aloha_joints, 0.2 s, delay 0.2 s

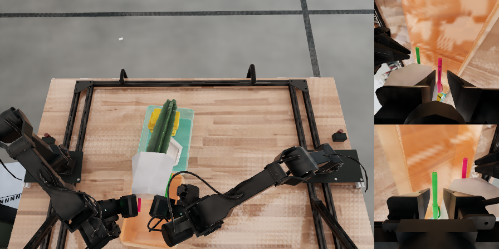R joints 27 135 112 -42 33 121, -161 70 102, 33 56 -76, 10 78 61, 21. L joints -43 90 50 -36 -38 40, -152 190 99, 27 -58 -77, 0 80 -60, 21. Camera -317 -10 1010, 45 2 -90, 1 -100 -2
[-0.756, 1.571, 0.867, -0.636, -0.668, 0.691, 0.27, 0.472, 2.348, 1.956, -0.739, 0.578, 2.120, 0.26]

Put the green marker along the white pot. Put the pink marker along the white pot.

[-0.931, 1.334, 0.856, -0.961, -0.729, 0.231, 1.00, 0.571, 2.053, 1.670, -0.812, 0.615, 2.229, 1.00]
